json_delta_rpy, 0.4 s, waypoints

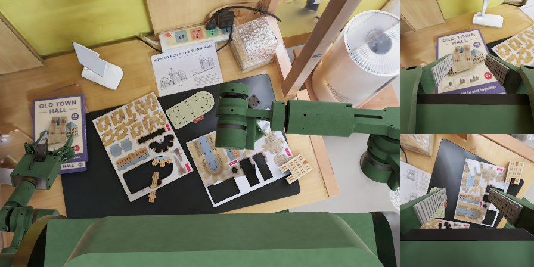R 372 -112 161, 13 -16 -98, -81 -58 -2, 83. L 359 423 64, 72 -3 -69, -9 -99 -6, 68. Camera 69 10 1160, 26 -1 -97, -2 -100 0

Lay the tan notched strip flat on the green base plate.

{"right": {"position": {"x": 0.2, "y": 0.0, "z": 0.2}, "grip": 1.00}, "left": {"position": {"x": 11.9, "y": -73.2, "z": 0.2}, "rotation": {"roll": 4.8, "pitch": 8.4, "yaw": -24.6}, "grip": 0.82}}
